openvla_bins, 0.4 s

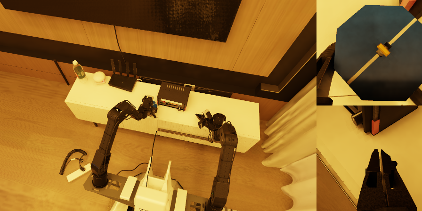R 268 69 1388, -54 -46 70, 81 -49 31, 0. L -56 11 1477, 20 -24 95, 95 28 -13, 89. Camera 1320, 1 -51 -86

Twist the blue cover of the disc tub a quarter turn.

126 128 129 129 128 128 0 135 138 124 140 104 82 122
